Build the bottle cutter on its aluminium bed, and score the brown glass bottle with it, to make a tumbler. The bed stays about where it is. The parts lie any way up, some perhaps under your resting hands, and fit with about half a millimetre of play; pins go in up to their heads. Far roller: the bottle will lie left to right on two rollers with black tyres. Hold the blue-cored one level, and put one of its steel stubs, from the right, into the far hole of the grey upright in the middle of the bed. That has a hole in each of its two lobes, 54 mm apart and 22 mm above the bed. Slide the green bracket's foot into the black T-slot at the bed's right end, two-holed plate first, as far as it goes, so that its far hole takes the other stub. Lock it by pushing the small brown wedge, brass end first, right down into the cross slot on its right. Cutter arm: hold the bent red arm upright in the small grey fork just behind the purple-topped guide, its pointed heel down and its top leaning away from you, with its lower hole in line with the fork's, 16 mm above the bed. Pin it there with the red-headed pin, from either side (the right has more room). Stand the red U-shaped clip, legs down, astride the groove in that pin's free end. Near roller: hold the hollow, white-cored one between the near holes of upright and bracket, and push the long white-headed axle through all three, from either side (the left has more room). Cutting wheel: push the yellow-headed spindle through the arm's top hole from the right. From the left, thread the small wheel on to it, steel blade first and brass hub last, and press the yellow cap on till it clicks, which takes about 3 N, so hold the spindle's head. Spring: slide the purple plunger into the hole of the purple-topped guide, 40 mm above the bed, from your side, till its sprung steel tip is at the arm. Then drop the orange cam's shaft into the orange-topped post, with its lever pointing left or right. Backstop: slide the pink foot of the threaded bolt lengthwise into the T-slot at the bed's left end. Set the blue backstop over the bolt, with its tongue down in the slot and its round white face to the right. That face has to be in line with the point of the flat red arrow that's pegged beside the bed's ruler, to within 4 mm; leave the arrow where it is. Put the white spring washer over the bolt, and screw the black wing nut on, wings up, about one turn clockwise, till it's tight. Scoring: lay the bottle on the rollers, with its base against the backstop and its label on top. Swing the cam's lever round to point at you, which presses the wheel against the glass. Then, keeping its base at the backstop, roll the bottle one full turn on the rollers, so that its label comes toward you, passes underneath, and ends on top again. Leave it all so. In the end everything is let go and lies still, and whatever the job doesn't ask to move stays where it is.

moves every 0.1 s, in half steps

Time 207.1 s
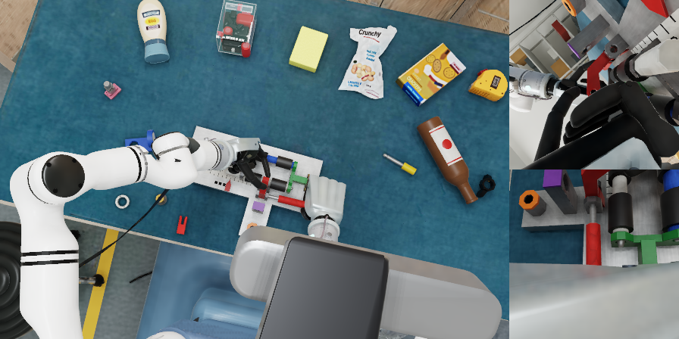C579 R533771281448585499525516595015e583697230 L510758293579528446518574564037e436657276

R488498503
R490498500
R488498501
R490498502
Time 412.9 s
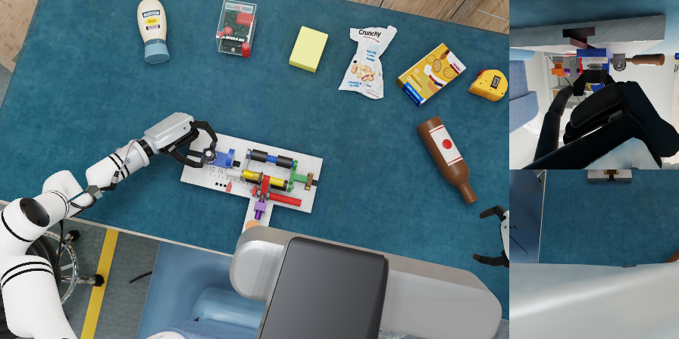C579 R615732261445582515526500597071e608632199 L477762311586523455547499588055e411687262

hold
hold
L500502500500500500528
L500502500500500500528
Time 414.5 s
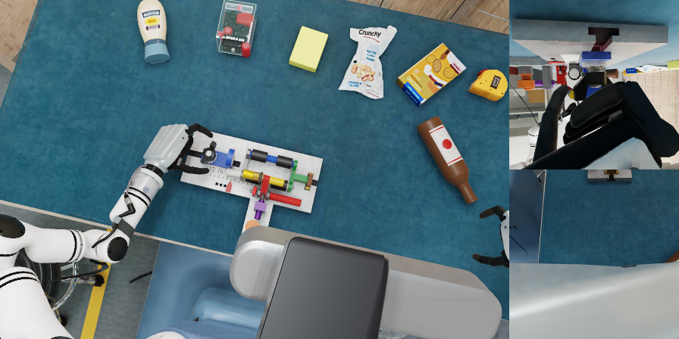C579 R615732261445582515526500597071e608632199 L477763310592540497504498600072e404690255

L504504499494452530500
L506504499493452532500
L506506499493452532500
L505508497488454531475
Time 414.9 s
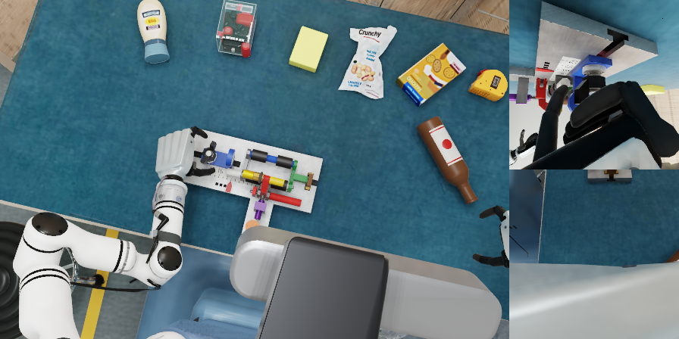C579 R615732261445582515526500597071e608632199 L478765310575562522472499596069e420699257

L504510499487454534475
L504508501485454534487
L506510499480454533500
L502506498487472517460
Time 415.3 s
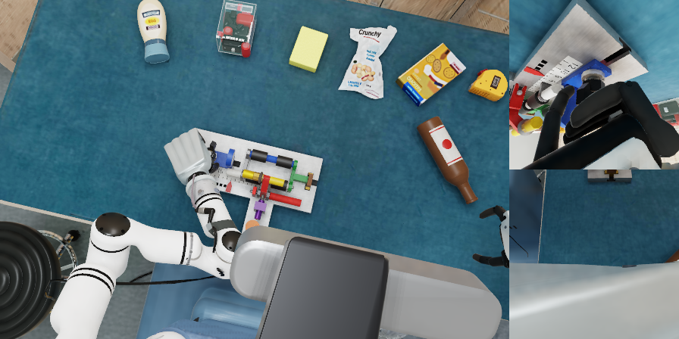C579 R615732261445582515526500597071e608632199 L479766310551580533446499584041e444704258

L501502496497490503460e530490506
L493502497500496502475e506492507
L496502499498498502475
L496502499498498500475
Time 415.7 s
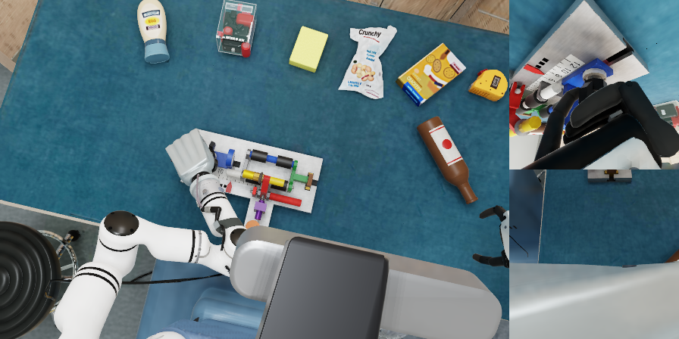C579 R615732261445582515526500597071e608632199 L479766310549580534444500583030e447702259

L496502499
L496502499
L496502499
L496502499
L496502499
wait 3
L500502498500516502490
L502500498500534502490
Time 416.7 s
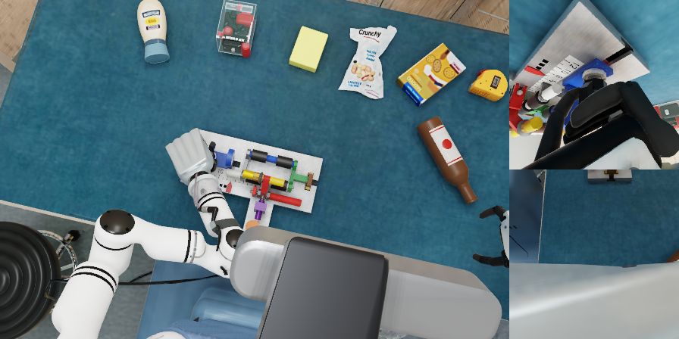C579 R615732261445582515526500597071e608632199 L479766310551581530450500587030e443702260

L502500498500542500490
L502500498500542500490
L502500498500542500490e444460526
L504500499500542500490e448454525
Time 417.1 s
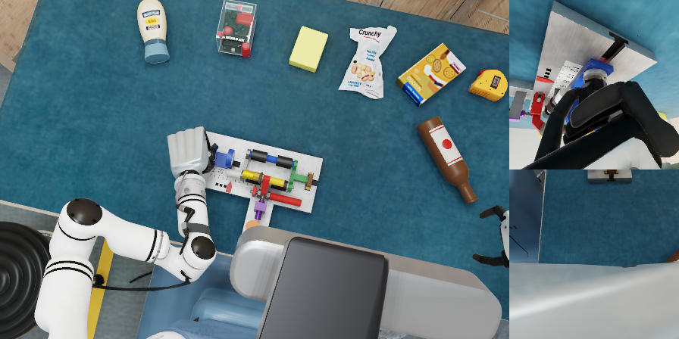C579 R615732261445582515526500597071e608632199 L479767310558581514477500597030e430696264

L502500500500542502490
L504500499502542500490
L504500499502542500490
L502500498500544500490
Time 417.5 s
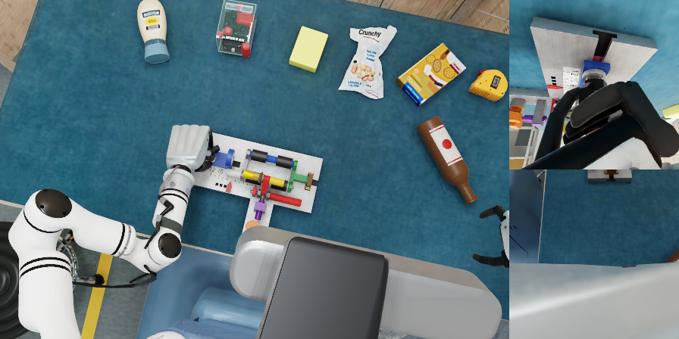C579 R615732261445582515526500597071e608632199 L479767310559581497506500600030e420687266

L502500498500544500490
L502500498500542500490
L502500500500542502490
L500500500502544502490
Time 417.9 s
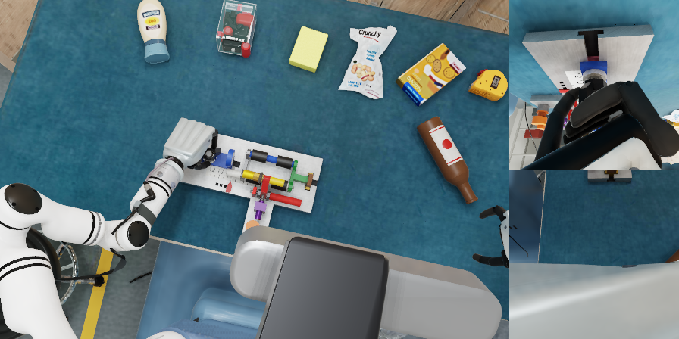C579 R615732261445582515526500597071e608632199 L479767310556580480534500594030e412678266

L500500500502544502490
L500500500503544503490
L500500500503538503490
L500500500503534503490
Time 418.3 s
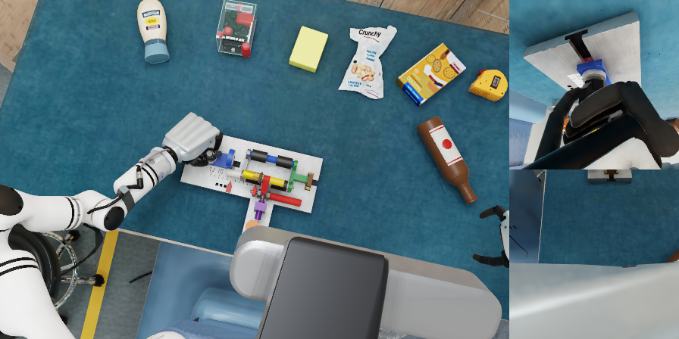C579 R615732261445582515526500597071e608632199 L479767310549580466557500582030e408673266

L500500500502530502490
L498502500503530503490
L498502500503532503490
L498502500505536505490
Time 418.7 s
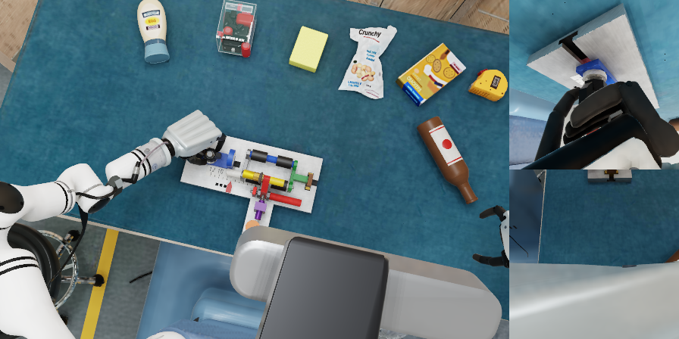C579 R615732261445582515526500597071e608632199 L479767310542579456572500570030e409672267

L498502500507542505490
L502502500505544503490
L502502500505536503490
L502500500505524503490
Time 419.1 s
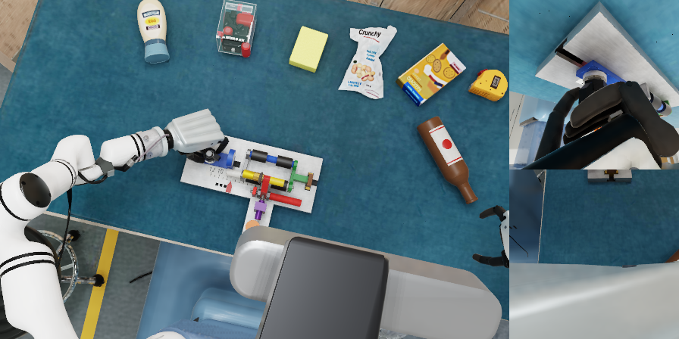C579 R615732261445582515526500597071e608632199 L478767310530580449586500551030e417673270

L502500500502512502490
hold
hold
hold
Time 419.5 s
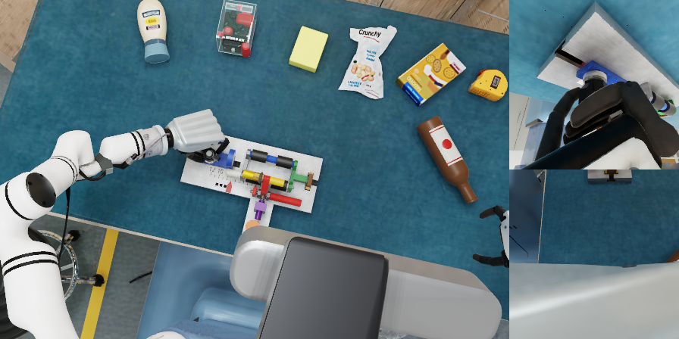C579 R615732261445582515526500597071e608632199 L478767310528581448588500548030e418673271

hold
hold
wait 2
L502500500500500500526
L502500500500500500526
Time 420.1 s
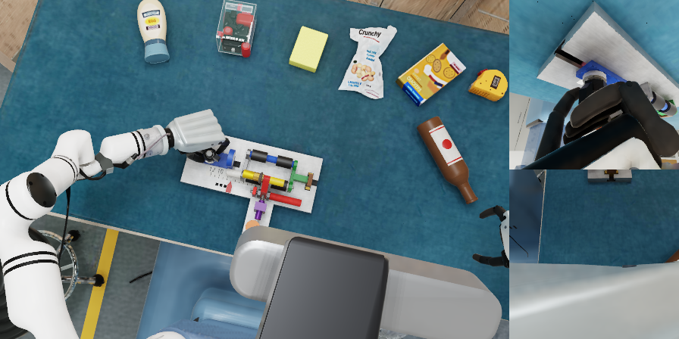C579 R615732261445582515526500597071e608632199 L479767310528581448588500547036e418673271

L500500500500500500521
L500500498500500500507
L500502498500500500505
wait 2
L498500498500478500500
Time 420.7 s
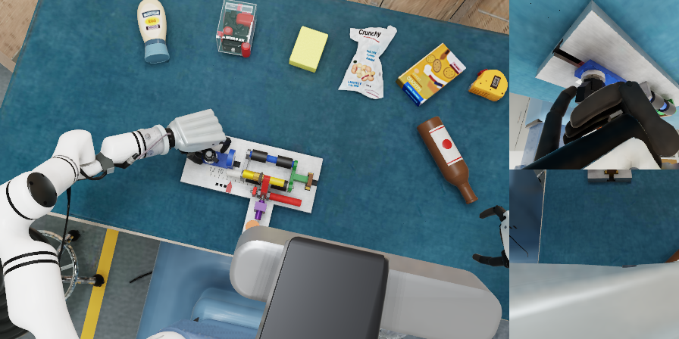C579 R615732261445582515526500597071e608632199 L479767310529582450587499549045e417673270

L498498500500458500500
L497498495493446497500
L499496496493444495500
L501496494490444494500
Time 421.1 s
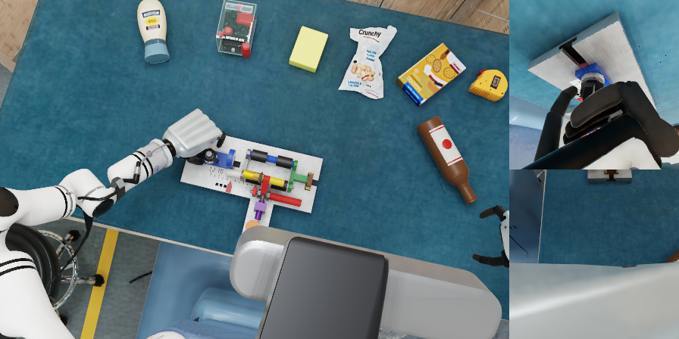C579 R615732261445582515526500597071e608632199 L478767311542584464566499575045e406674265

L505496493490442492500
L505498493492442493500
L501502494495444495500
L501502494497448497500
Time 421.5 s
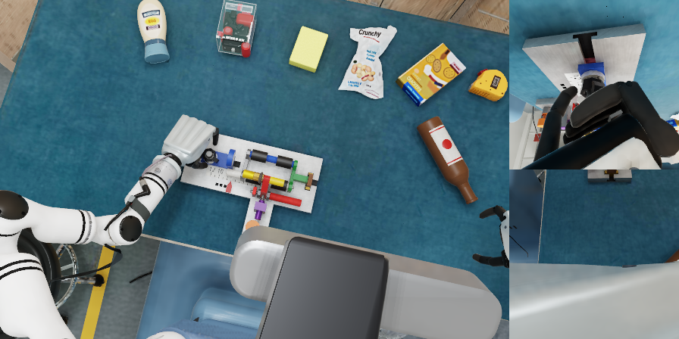C579 R615732261445582515526500597071e608632199 L478767310555581482533499595045e409681264

L501502496498448498500
L502500498500448498500
L501502496500448498500e556570486
L501502496500448498500
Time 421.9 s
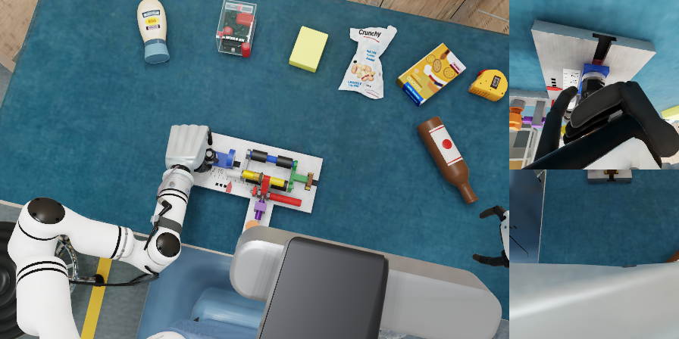C579 R615732261445582515526500597071e608632199 L478767310559581503496499600045e419693262

L502502498500448498500
L502500498500470500460
L502500498500490500460
L498500502500498500474
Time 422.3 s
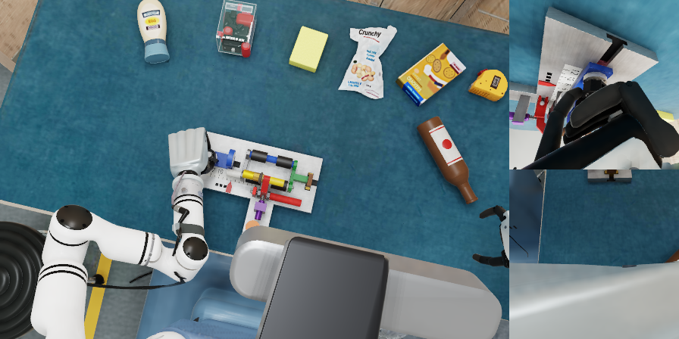C579 R615732261445582515526500597071e608632199 L479767310558581513479500598029e427699260

L498498500500500500475
L498498500500500500475
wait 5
L500500500500516500490
L500500500500534500490
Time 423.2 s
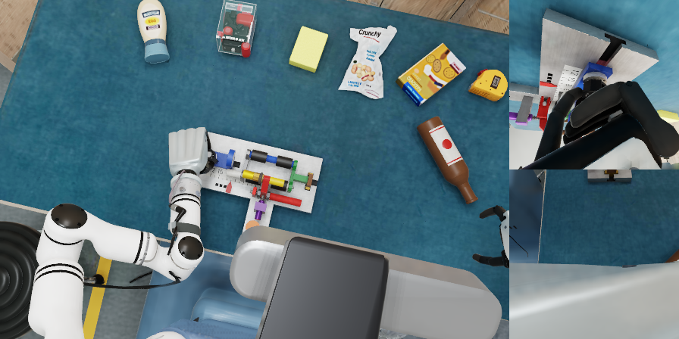C579 R615732261445582515526500597071e608632199 L479767309558581508486500599029e424697261

L500500502502540500490
L500500500502542500490
L500500500500542500490
L500500500500542502490
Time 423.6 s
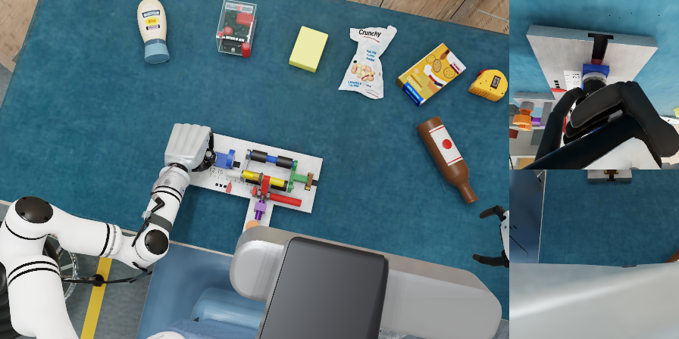C579 R615732261445582515526500597071e608632199 L478768310559581491515500599029e413687263

L502500500500542502490
L500500500500542500490
L500500500500542500490
L500500500502544502490
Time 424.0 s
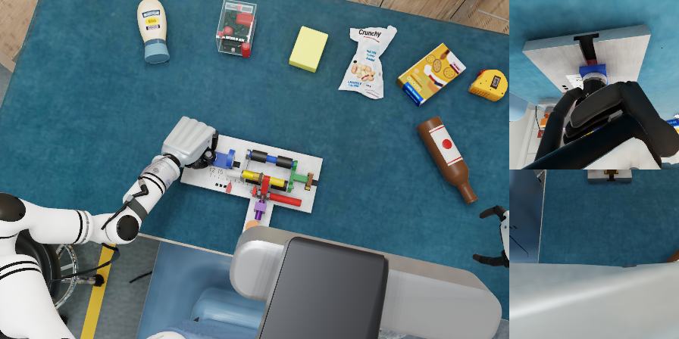C579 R615732261445582515526500597071e608632199 L478768310554580475542500591029e406679263

L502498502502540502490
L502498502503536503490
L502498502502530502490
L502498502502526502490
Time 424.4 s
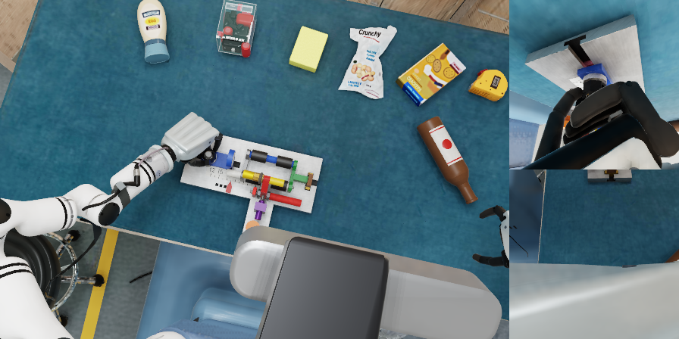C579 R615732261445582515526500597071e608632199 L478768309547580463561500579029e403677262

L502498502502526502490
L502498502502526502490
L503498503507532503490
L503498503507536503490
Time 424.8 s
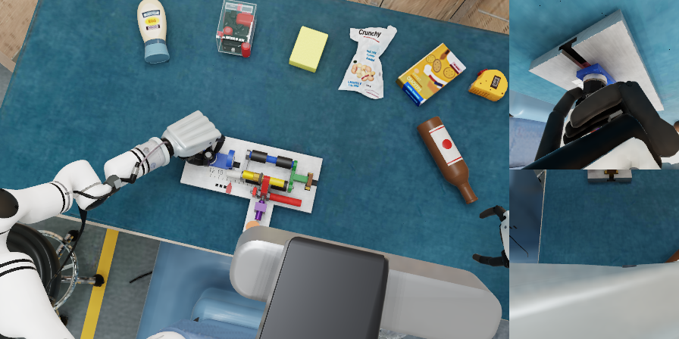C579 R615732261445582515526500597071e608632199 L478768309540580455574501567029e407675265

L502498502507540503490
L503498503504542501490
L505498503504530501490
L505498503504516501490
